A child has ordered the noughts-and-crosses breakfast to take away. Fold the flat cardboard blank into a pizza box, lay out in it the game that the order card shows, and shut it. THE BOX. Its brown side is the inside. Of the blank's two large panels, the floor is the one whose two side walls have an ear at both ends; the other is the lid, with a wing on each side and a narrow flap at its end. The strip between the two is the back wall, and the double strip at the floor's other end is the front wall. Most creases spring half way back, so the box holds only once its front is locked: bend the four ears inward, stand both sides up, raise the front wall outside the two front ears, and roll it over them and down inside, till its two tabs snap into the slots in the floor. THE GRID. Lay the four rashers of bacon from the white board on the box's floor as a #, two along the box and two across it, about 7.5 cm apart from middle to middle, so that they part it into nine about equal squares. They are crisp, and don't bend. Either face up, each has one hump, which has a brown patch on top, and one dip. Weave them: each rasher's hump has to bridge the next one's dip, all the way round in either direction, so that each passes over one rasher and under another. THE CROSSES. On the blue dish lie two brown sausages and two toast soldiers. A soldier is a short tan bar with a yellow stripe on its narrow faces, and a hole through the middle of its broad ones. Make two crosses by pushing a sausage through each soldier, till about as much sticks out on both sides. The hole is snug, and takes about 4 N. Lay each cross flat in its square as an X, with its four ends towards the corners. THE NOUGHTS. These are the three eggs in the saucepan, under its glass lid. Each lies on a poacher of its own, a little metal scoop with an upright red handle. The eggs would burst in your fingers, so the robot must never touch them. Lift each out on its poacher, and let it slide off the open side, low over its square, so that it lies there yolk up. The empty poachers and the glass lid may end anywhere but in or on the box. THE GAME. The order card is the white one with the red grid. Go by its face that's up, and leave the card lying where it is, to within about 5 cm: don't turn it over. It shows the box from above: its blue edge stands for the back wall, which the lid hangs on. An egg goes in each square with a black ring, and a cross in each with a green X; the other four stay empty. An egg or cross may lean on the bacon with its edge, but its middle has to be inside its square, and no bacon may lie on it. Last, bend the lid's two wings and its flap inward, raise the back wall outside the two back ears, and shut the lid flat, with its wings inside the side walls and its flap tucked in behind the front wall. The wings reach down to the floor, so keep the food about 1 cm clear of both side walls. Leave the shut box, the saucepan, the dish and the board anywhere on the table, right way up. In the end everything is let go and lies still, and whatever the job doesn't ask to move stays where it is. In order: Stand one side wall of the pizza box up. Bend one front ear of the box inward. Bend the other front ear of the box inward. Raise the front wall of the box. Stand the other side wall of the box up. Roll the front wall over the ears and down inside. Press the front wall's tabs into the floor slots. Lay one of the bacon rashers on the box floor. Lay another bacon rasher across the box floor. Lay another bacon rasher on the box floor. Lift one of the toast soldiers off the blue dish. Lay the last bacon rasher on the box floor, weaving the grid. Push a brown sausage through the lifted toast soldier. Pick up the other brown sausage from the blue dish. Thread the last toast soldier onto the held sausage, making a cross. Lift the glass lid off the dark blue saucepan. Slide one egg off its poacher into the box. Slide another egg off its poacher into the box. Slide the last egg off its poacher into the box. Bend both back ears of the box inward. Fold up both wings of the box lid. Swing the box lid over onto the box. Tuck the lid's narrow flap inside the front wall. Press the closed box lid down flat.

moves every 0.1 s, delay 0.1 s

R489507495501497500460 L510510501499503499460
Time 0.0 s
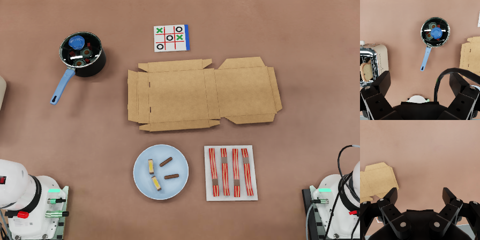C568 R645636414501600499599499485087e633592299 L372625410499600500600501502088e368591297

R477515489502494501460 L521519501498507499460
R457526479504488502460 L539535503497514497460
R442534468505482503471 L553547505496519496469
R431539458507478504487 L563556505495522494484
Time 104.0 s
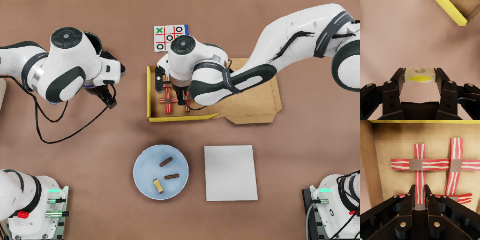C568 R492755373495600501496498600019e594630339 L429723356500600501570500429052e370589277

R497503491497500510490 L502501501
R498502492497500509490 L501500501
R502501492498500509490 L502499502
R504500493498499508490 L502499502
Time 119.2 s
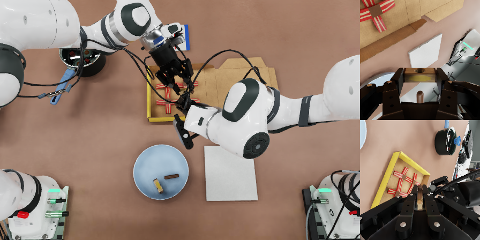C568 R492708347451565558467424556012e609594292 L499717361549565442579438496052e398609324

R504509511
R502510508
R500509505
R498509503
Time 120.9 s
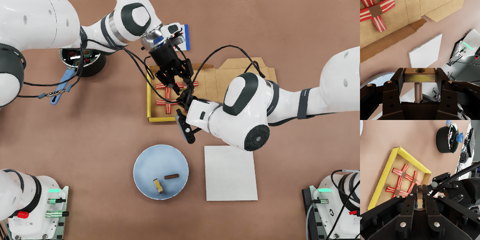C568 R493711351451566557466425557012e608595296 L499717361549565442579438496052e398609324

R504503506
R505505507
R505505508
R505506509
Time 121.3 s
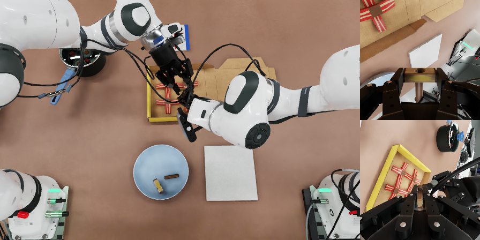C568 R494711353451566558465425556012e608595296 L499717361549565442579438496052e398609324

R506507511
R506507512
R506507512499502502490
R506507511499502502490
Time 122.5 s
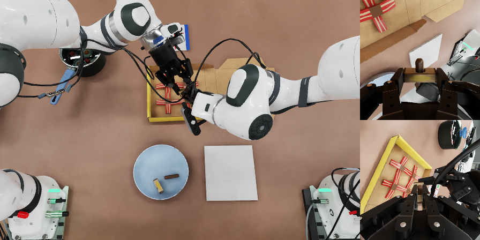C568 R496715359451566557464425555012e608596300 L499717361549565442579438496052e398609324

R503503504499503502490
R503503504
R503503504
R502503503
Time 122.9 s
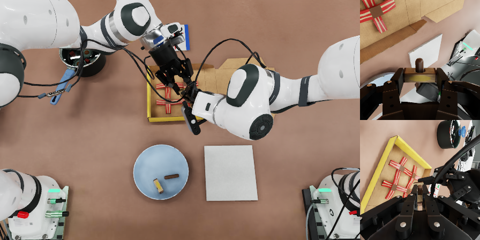C568 R497715359451565557466425556012e608596300 L499717362549566442579438496052e398609324

R502503502 L500499497
R502502502 L499499497
R502502502 L500499497
R502502502 L500499497
R502502502 L500499497
R501501501 L499499499
R500500500 L499499500
R500500500501501499524
R501500501501501499524
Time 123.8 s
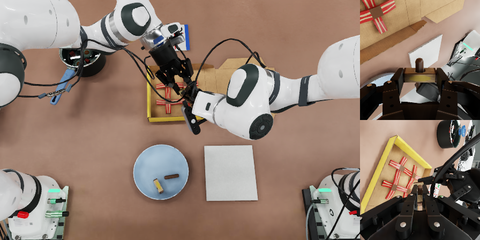C568 R497715359451565557466425557012e608596300 L499717362549566442579438496052e398609324

R501500501501501499524
R501499502501501499513
R500498500 L498501504
R499497498 L498502506
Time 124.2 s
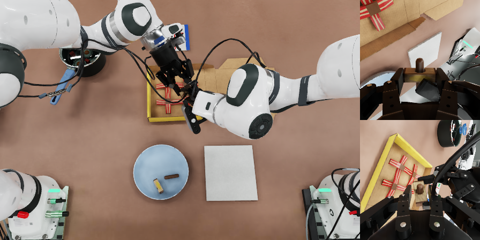C568 R497716360451566558466425557035e607596301 L499716360548565441579438496052e399609324

R499497498 L498502506
R499497498 L498502506
R499497497 L498502506
R499497497 L498502506
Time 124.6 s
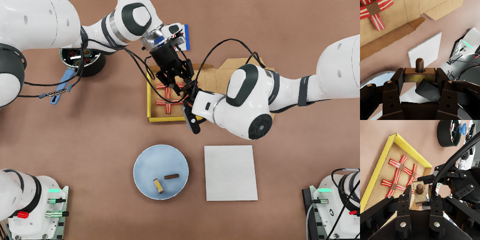C568 R497716360451565558466425557035e607596301 L499716361548565441579438496052e398609324

R499497497 L498502505
R503491492 L499501504
R507485487 L500501503
R510479482
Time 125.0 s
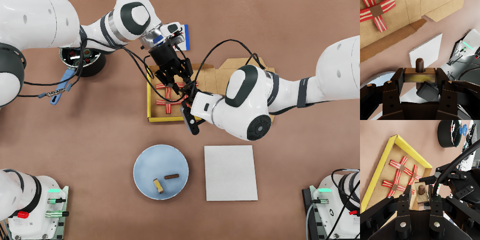C568 R496715359452566558466425557035e607596300 L498717362548565442579438496052e398609324

R515475477
R519474475
R521473474
R519480480 L505509506509503503490
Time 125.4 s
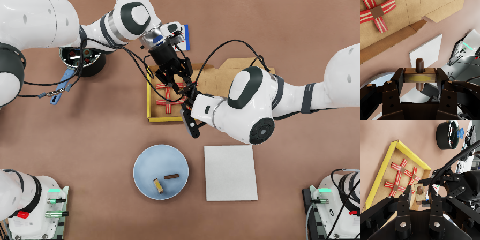C568 R497709353451566557466425557035e610594294 L498717362548565442579438496052e399609324

R517487486 L509517513517507506490
R508504478495503496500 L515524518525511509490
R505511477493504494500 L516518512519509507490
R496523464488506490500 L518521514521510508490
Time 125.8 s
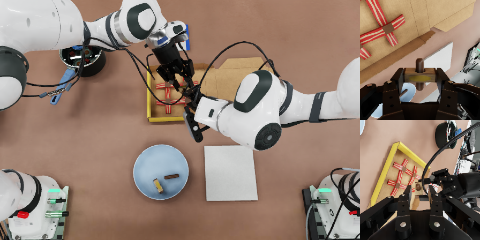C568 R499707350453567557467427559035e613592289 L499721366540578452582446481052e401609323

R490532455485509487500 L516527519524513511490
R490533458487508487500 L511523517518510509490
R484543448483509484500 L514524517520511510490
R477549443479513481500 L514529521522514512490
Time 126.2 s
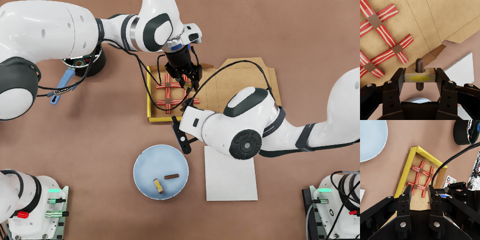C568 R497714336470581550465442573035e608594290 L503728371526591469583462458052e408612320

R470554436476516478500 L514533525526516516490
R463558430474517476500 L517537523525517517490
R460562428473518475500 L519540522524517517490
R459563432474519475500 L516541517516512512490
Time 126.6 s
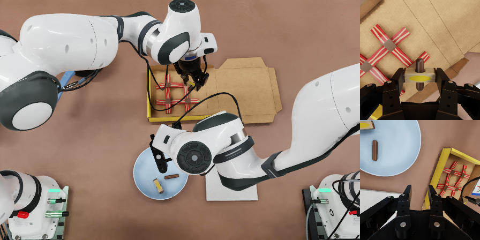C568 R492726318495593536467465588035e596601297 L506735377508599489579487440052e415616318

R460563437476519475500 L511540514509507507490
R465557454480517479500 L505529511503503503490
R471550469485515484500 L500516510
R479532487491511491500 L499506508
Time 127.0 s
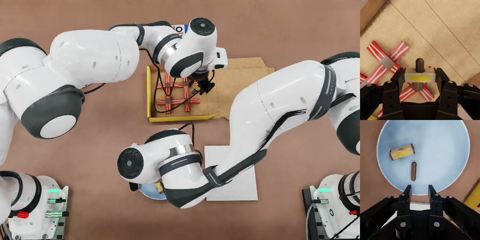C568 R484745297526596511478495597035e573622307 L509747380500600499574499433052e423624318

R485514498495508496500 L499500505
R490499503499505499500 L499499502
R493491505500504500500
R494490504501503501500 L498501500
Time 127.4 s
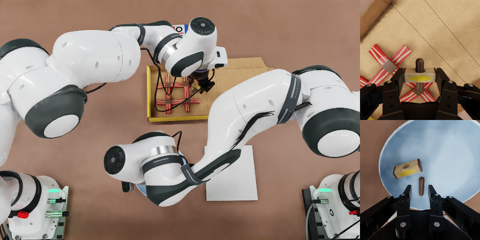C568 R482751295531595505482501598035e567632309 L510747381500600500575500433052e423625318

R495491504 L498501500
R497493503
R499496502
R501498501
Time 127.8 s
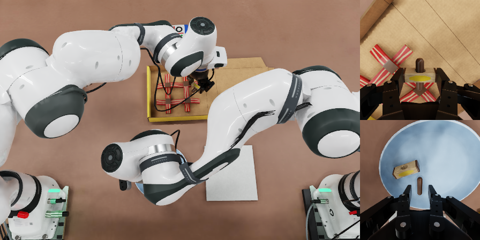C568 R480749296530595505483500599035e567632308 L509747381500600500574500433052e423625318

R502499501
R502499501
R502499501
R502499501
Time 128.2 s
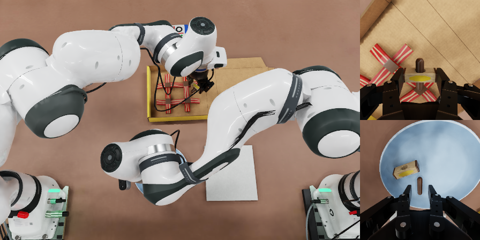C568 R480749296530595505484500599035e567632309 L509747381500600499574500432052e423625318

R502500501
R502500501
R502501501
R502501501
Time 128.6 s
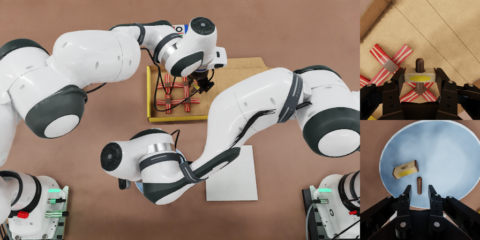C568 R480749296530595505485500599035e567631309 L509747381500600500574500432052e423625318

hold
hold
hold
hold
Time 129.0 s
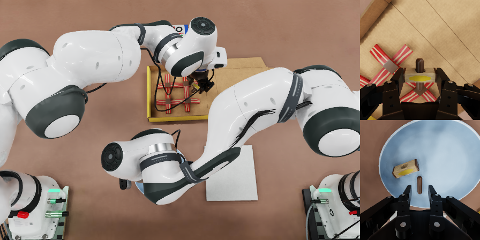C568 R481749296531595505485500599035e567631309 L509747381500600500574500432052e424625318

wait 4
R499510500
R499519500
R498522500
R497523502
R496522502
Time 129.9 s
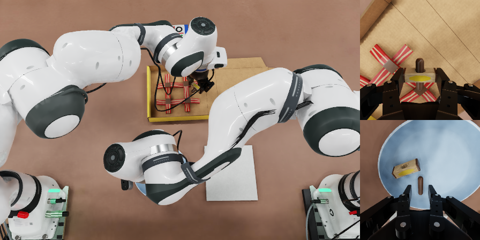C568 R482751296530595504484500599035e567631309 L509747381499600500574500432052e424625318

R494520502
R494517502
R493514501
R493512502
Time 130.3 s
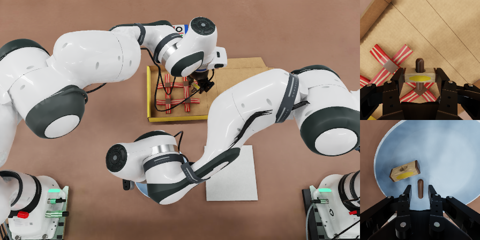C568 R482754296530595504485501599035e566633310 L509747381499600500574500432052e424625318

R493510502
R493510502
R493510502
R493509501
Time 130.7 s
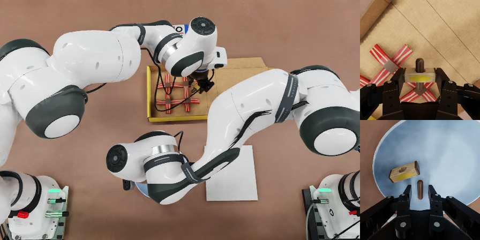C568 R482755296530595504485501599035e566633310 L509747381499600500574500432052e424625318

R494507500
R494503500
R495500500
R497498500
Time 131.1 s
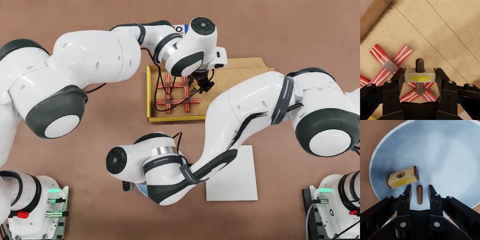C568 R481757296530595505484500599035e565635310 L509747381499600500574500432052e424625318

R500498501
R502498501
R503499501
R503499501 L500508500
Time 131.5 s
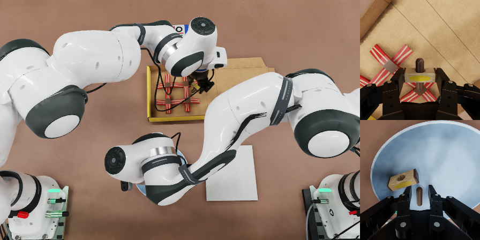C568 R480757296529595505484500599035e565636309 L509747381499600500574500432052e424625318

R503499501 L500516500
R502499500 L500520500
L501520501
R501499500500500500464 L503516502
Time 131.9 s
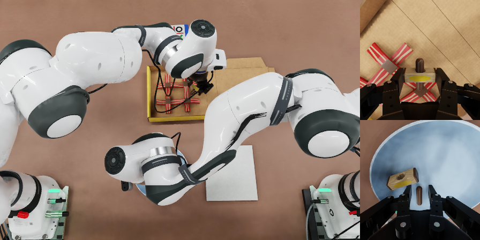C568 R480757296530595505484500599035e565636309 L508750381498600499574500432052e424626319

R501499500500500500464 L504512502
R501499500500500500466 L505506503
R501499500500500500483 L505503503
R501499500500500500488 L505501503
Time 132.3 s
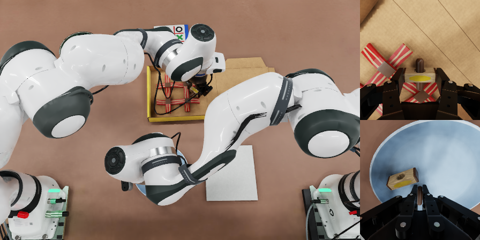C568 R480757296530595505484500599012e565636309 L508754380498600499574501432052e425628319

R501499500500500500488 L504501502
R501499500500500500488 L504501502
L503501501
L502501501
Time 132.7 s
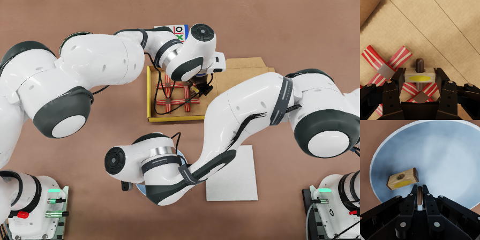C568 R480757296530595505484500599012e565636309 L509754381499600499574500432052e425628319

hold
hold
hold
hold
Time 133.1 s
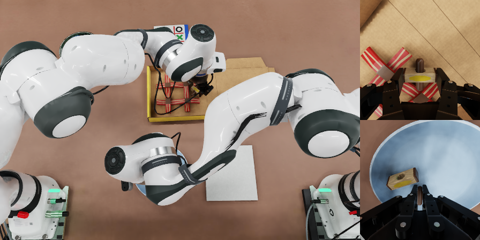C568 R480757296530595505484500599012e565635309 L509754381499600500574500432052e425628320

L500501499
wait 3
R501493500
R501488500
R501478500
R501470499
R511463504499503500490
R521460508498505500490
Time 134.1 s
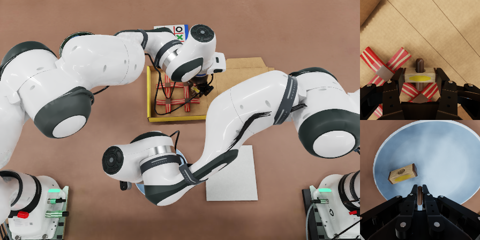C568 R480752297530595507484498599012e567632309 L509754381500600500574500432052e425629320

R544465519497511500490
R563471528497515500490
R577477535497517501490 L499500500500500500514
R582481537497518502490 L499500500500500500514
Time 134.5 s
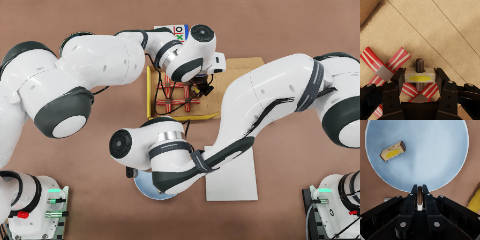C568 R490741304531595504493498600012e576622311 L509754381500600500574500432052e425629320

R584482536498519502490 L499500500500500500514
R583482534499519502490 L499500500500500500509
R581481533499518503490
R578480533499517503490
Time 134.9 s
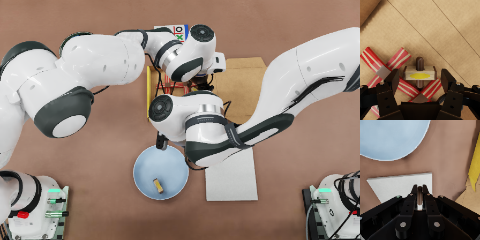C568 R514737318532595497512499599012e593607312 L509754381500600500574500432065e425629320

R576479535499516503490 L499495500
R574478536499516503490 L499489500
R572478537500516504490 L499479500
R570478538500516504490 L499469500
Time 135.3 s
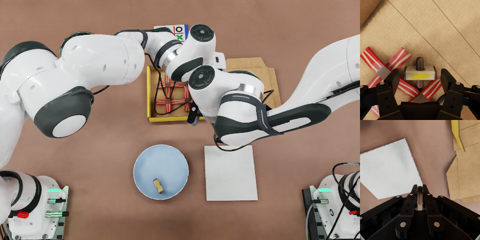C568 R538732330532594491531499595012e608597302 L509754381500600500574500433065e425628320

R566479537500515504490 L493467484499501502500
R562480536500514504490 L485469468497503505500
R549483529500511504490 L475478445494505509500
R537485522500508504490 L465485429493507512500
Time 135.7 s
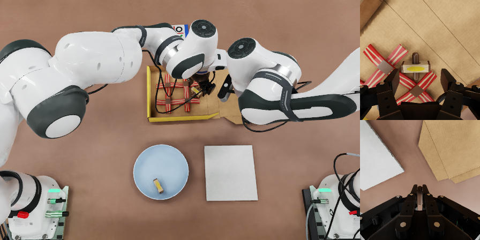C568 R561727342531594486547498588012e615592290 L510748378499600498573499432065e424625318

R518489510499504504490 L459490420492509514500
R504492502499501505490 L456492417492509514500
R495494498498500505490 L455492418492510514500
R492495497498499505490 L454491420492510514500
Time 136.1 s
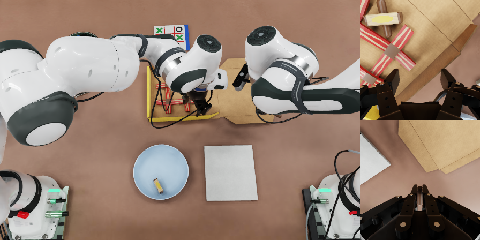C568 R570725347530594486552496585012e617591286 L503747355488598487567499426065e422619313

R492495498498499505490 L453491421492509514500
R492495498498499505490 L454490422491509514500
R493495500499499504490 L455490422491509513500
R496496501 L456490422490509512500
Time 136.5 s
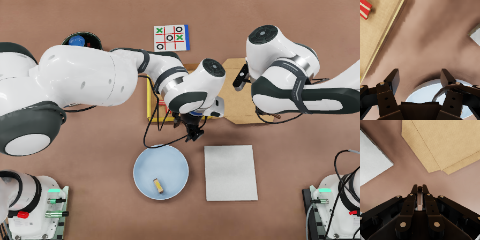C568 R569724346527595484552499585012e618591285 L491747328472593478559499419065e420614307

R497498501 L457491422490508512500
R498500500 L457491422489508512500
R499501500 L459492426490507511500
R499502499 L461493430490507510500
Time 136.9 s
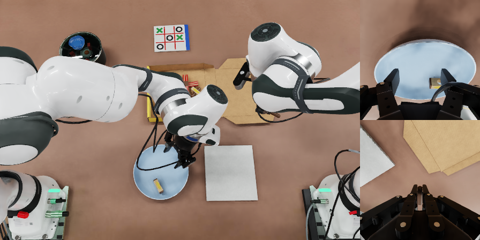C568 R568723346526595484552500586012e618591284 L482747304459586469553495415065e420612303

R499502499 L466495445493506507500
R499502499 L471498458495504505500
R499502499 L478496477498502503500
L484494490
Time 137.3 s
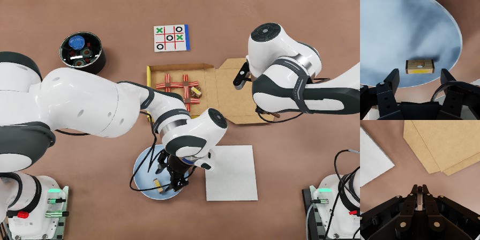C568 R568724346526595484551500586012e618591284 L476749289453581466549492413065e420611301

L489493498
L491492500
L491492500
L491492500
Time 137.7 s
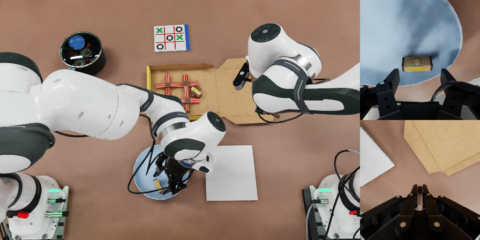C568 R568724346526595485551500586012e618591284 L474749288452581465549492413065e420611300

L493494500
L496496500
hold
hold
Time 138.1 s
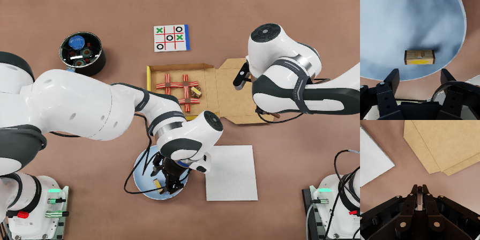C568 R568724346526595485551500586012e618591284 L472746288452581466549493413065e418609299

L501503500
L501503500
L501503501
L502503500
L502502500
L502502500
L502502500
L502502500
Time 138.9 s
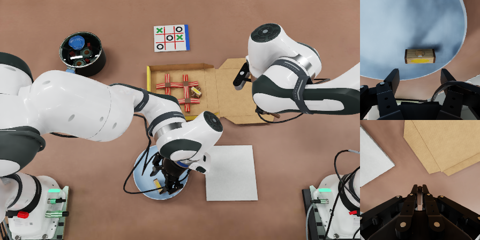C568 R568724346526595484551500586012e618591284 L472747288452581466549493413065e418609298

L502502500
L502502500
L502502500
L502502500
L503501500
L503500501
L503500501
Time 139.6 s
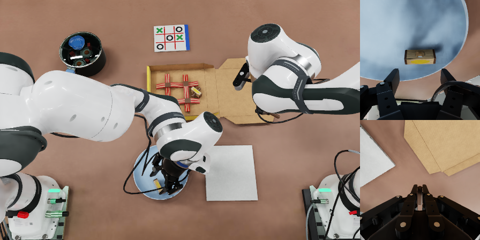C568 R568724346526595484551500586012e618591284 L472747288452581466549492413065e418609299

L502500500
L501500500
hold
hold
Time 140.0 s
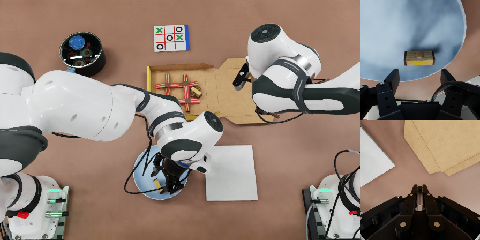C568 R568724346526595484552500586012e618591284 L473747288452581466549492413065e419609299

hold
L500505500
L500511500
L500511500
L500508500
L500504501
hold
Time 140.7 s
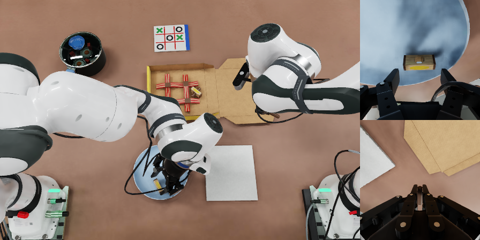C568 R568724346526595484552500586012e618591284 L472750287452581465549492413065e420611299

hold
hold
hold
hold
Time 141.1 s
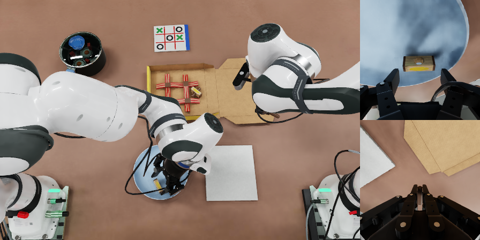C568 R568724346526595484552500586012e618591284 L473750287452581465549492413065e420611300

hold
L499504501
L499508501
L499512501
L498514501
L498514501
L498513501
